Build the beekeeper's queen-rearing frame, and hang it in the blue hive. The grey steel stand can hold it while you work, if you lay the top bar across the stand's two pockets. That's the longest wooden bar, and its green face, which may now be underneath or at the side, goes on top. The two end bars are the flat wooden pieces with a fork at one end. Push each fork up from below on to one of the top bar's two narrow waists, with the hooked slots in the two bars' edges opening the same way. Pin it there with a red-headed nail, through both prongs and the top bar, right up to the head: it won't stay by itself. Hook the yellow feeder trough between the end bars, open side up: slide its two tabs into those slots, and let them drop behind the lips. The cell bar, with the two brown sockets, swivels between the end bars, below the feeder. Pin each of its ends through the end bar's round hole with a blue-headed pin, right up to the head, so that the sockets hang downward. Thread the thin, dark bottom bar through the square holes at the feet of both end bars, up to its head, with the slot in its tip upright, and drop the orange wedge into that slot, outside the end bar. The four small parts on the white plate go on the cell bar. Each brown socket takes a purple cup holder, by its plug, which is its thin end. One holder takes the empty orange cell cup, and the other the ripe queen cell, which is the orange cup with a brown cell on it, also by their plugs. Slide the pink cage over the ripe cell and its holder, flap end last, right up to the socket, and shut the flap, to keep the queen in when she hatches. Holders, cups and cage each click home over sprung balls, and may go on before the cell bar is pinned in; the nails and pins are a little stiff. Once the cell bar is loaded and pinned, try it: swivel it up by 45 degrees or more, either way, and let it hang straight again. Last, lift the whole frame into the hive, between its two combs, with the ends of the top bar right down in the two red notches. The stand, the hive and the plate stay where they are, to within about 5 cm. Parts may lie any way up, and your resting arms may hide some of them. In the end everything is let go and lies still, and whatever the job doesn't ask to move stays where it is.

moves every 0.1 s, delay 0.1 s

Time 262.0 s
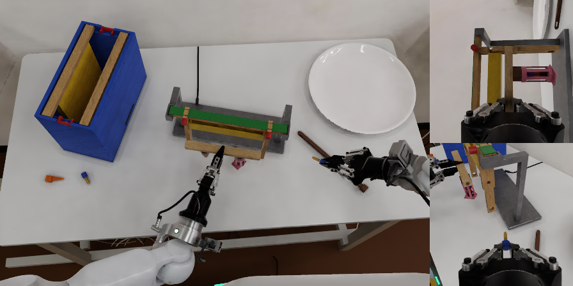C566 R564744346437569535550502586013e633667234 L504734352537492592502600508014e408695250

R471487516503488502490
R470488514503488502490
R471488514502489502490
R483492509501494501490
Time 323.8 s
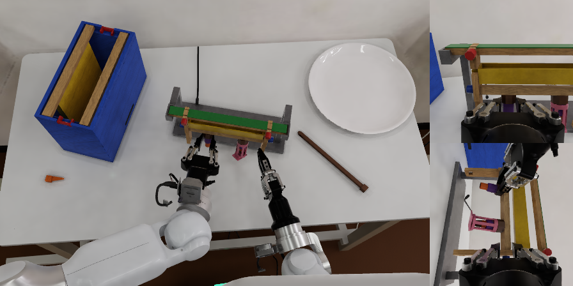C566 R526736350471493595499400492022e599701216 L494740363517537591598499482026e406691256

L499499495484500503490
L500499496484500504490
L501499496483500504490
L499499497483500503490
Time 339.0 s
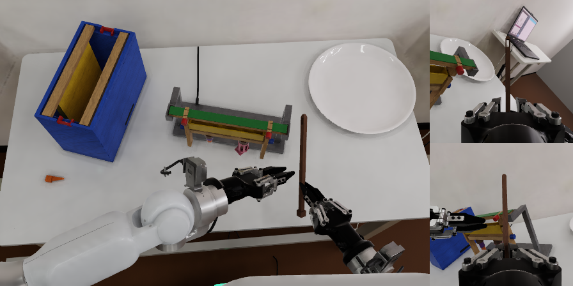C566 R547720324452521585585535539010e591686172 L539710327585535540553437443028e397683255

R499499501 L499501502
L499501502
L499501501
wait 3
L506502503
L512504505
L513504505
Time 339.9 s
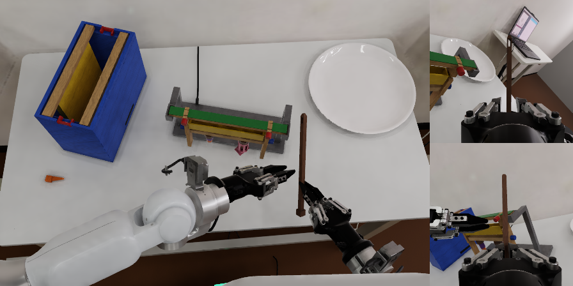C566 R547720324452520585585536540010e591686172 L541710328585535540553437443028e398683256

L510505504
L508504504
L507504503
L504503502
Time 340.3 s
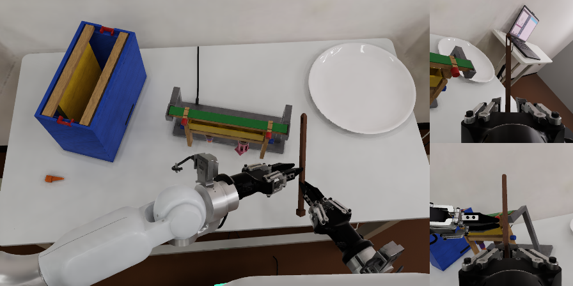C566 R547720324452520585585536540010e591686172 L545712330585535540553437443028e402686258

L504503502
L506503502
L507503502
L504502501
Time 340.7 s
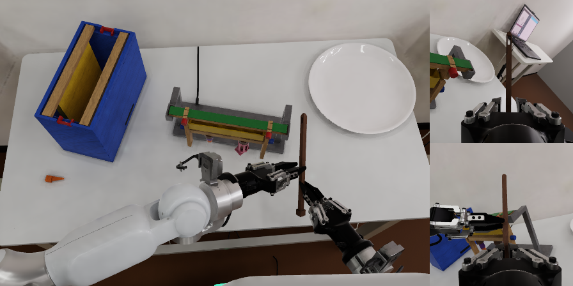C566 R547720324452520585585536540010e591686172 L547713331585535540553437443028e404687260

hold
hold
hold
hold
L500500500500500500472
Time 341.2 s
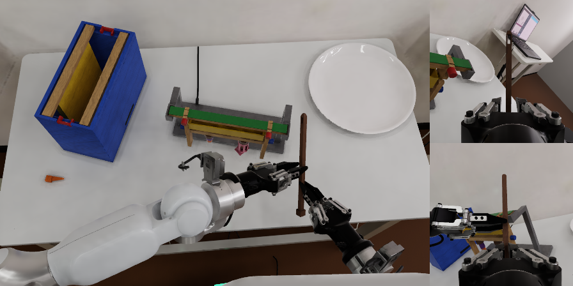C566 R547720324452520585585536540010e591686172 L547713331585535540553437443028e404687260

L500500500500500500472
L500500500500500500484
L500500500500500500492
L500500500500500500492
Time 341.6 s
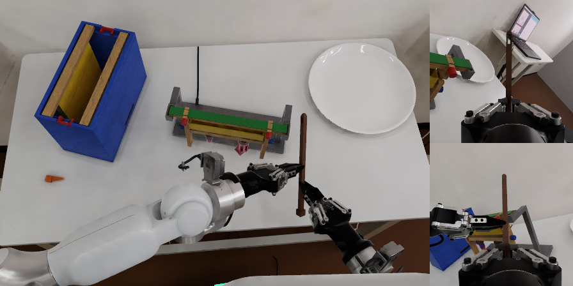C566 R547720324452520585585536540010e591686172 L547713331585535540553437443009e404687260

L500500500500500500492
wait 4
R501500500500500500514
R501500500500500500513
R500500500500500500511
hold
hold
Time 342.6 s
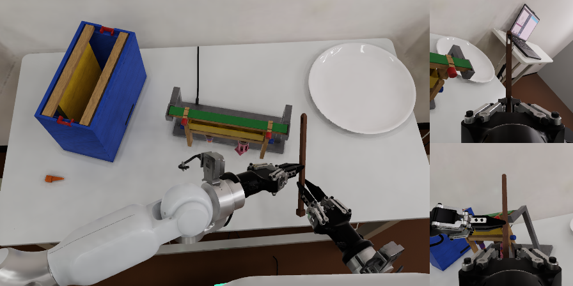C566 R547720324452520585585536540021e591686172 L547713331585535540553437443009e404687260

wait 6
R504498493
R507497487
R507498485
R503500491
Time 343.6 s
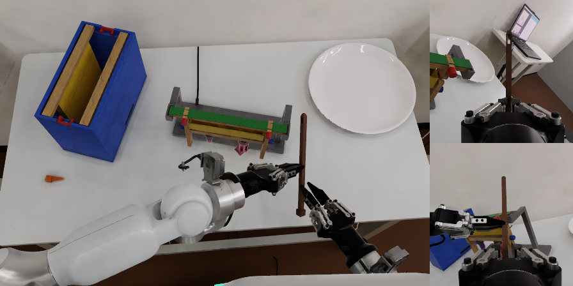C566 R548719322452520585585535539022e591684170 L547713331585535540553437443009e404687260

R503499493
R503498493
R503499492
R503499492
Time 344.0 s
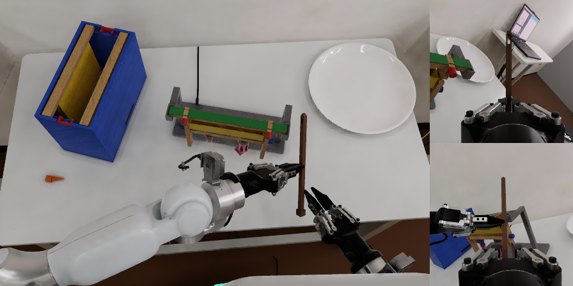C566 R550718319452520585585535539022e591681167 L547713331585535540553437443009e404687260

R503499492
R503499493
R502499495
R501499497
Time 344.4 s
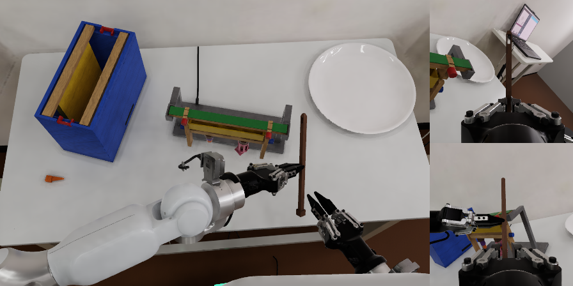C566 R551718316452520585585535539022e591679165 L547713331585535540553437443010e404687260

hold
hold
hold
R494500501500493503513 L491495503503502493492
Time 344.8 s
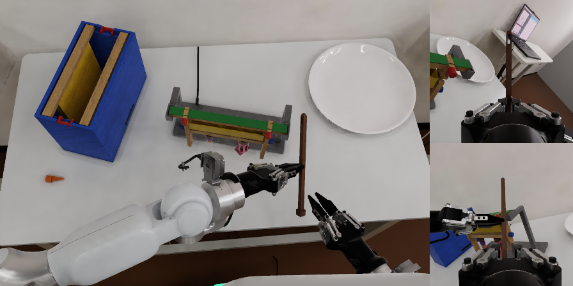C566 R552718316452520585585535539022e592679165 L547713331585535540553437443010e404687259

R490501502501486506513 L481491505506504486492
R493504506501484506509 L470497508506503486492
R494505507501484506500 L472496507506503486492
R492504507501483506500 L473494507507503486492
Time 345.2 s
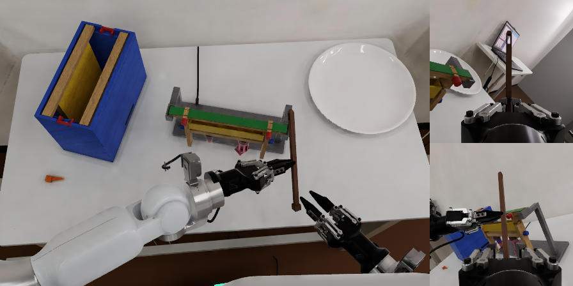C566 R547718316435514575572542555034e599681173 L541708332592514537537434434010e398685254

R492504507500483505500 L472496508506503486492
R493503507501484505500 L472496508506504485492
R493503507501484506500 L472496509506503485492e505509491
R492504507501483506500 L472497510506503486492e509512493
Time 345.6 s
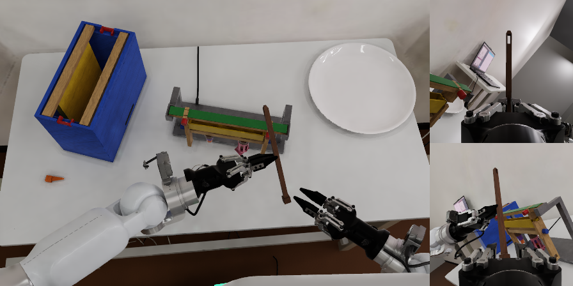C566 R543718317418506557552548570034e608686188 L531703334594489531517436425010e396685250

R493503508501484506500 L475496508506503486492
R497502508500491503500 L483499508504501492492
R497502507500493503500 L487500506502501493492
R495501503501491504500 L487495503503502491492
